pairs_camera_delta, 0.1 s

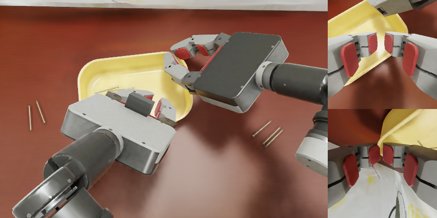R 19 -120 774, -57 -24 79, -63 74 -23, 9. L -18 -13 708, 21 -22 95, 89 45 -10, 21. Camera 769, 3 -27 -96

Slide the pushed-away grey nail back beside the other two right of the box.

R: rotation rx=+0.1 ry=+0.0 rz=+0.0 | L: position x=-26 y=-20 z=+9 rotation rx=+1.1 ry=-1.9 rz=-6.9 grip=+1
